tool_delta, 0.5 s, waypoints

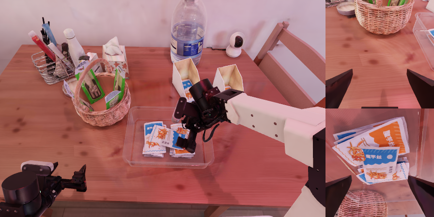R 62 605 345, -44 89 15, -30 1 -95, 88. L -278 604 229, 12 57 82, 99 -6 -11, 88. Camera 696, 0 80 59, 100 0 0

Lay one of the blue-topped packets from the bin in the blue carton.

R502502537497500500500
